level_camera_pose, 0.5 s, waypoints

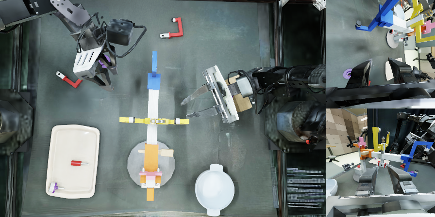R 90 537 35, -91 -9 -40, -40 -5 92, 27. L -105 553 113, 40 74 -54, -11 -54 -83, 50. Camera 699, 5 100 7, 100 -5 0
R522634259409491460460495592027 L474638278540574446489446417050

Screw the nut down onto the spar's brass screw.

R521636263412489455455496589028 L470644281531583454525446419050
